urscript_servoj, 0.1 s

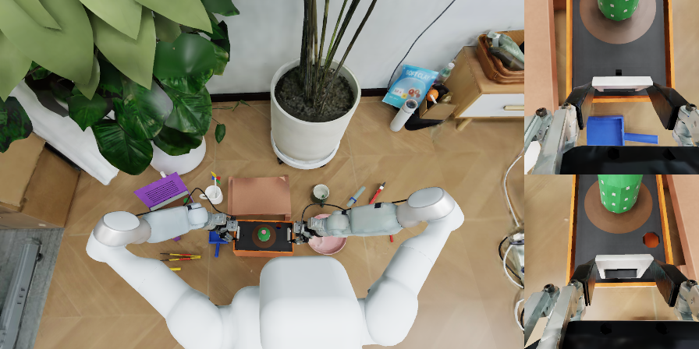R joints 27 49 -115 104 59 2 -5, 335 -54 191, 7 61 -79, 99 -11 0, 56. L joints -36 -40 120 -97 -45 -3 26, 356 183 192, -4 -48 -88, -99 11 -1, 56. Camera 44 59 1506, 41 0 -91, -5 -100 -2
servoj([0.4765, 0.8567, -1.9999, 1.8142, 1.0220, 0.0433, -0.0786]) # right
rq_move(111) # right
servoj([-0.6370, -0.7044, 2.0906, -1.6855, -0.7928, -0.0609, 0.4522]) # left
rq_move(112) # left

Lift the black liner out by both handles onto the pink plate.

servoj([0.5057, 0.8217, -2.0060, 1.8398, 1.0150, 0.0512, -0.1026]) # right
rq_move(217) # right
servoj([-0.6676, -0.6657, 2.0919, -1.6985, -0.7960, -0.0780, 0.4881]) # left
rq_move(217) # left
